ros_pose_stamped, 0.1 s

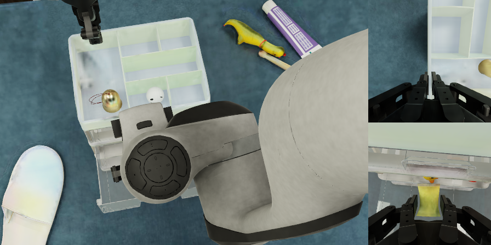R 355 64 92, 37 8 -93, 23 -97 1, 38. L 536 149 237, 0 0 -100, -99 -15 1, 5. Camera 61 18 858, 44 -2 -90, -4 -100 0
right_pose: {position: {x: 0.3550, y: 0.0641, z: 0.0918}, orientation: {x: -0.975, y: -0.112, z: -0.192, w: 0.018}}
right_gripper: {position: 0.0376}
left_pose: {position: {x: 0.5363, y: 0.1486, z: 0.2373}, orientation: {x: 0.758, y: -0.653, z: -0.001, w: 0.002}}
left_gripper: {position: 0.0051}

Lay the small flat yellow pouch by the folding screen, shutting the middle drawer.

right_pose: {position: {x: 0.3527, y: 0.0641, z: 0.0943}, orientation: {x: -0.975, y: -0.110, z: -0.190, w: 0.020}}
right_gripper: {position: 0.0004}
left_pose: {position: {x: 0.5363, y: 0.1486, z: 0.2373}, orientation: {x: 0.758, y: -0.652, z: -0.002, w: 0.003}}
left_gripper: {position: 0.0003}
